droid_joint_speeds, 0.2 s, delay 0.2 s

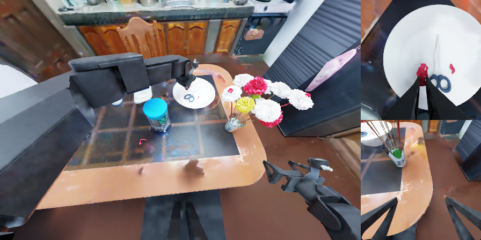R joints 53 15 -33 -127 -33 15 31, 270 -363 101, 79 0 -62, 0 -100 0, 99. L joints 70 -9 -88 58 76 9 -61, 693 -9 107, 23 -20 -95, -65 -76 0, 12. Torso joints 68. Base. Camera 216 27 533, 50 0 -87, 1 -100 0

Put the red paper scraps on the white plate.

[0.00, 0.00, 0.00, 0.00, 0.00, 0.00, 0.00, 0.01, 0.00, 0.06, 0.00, -0.17, 0.00, -0.09, 0.06, 1.00, 0.000, 0.000, 0.000, 0.00]
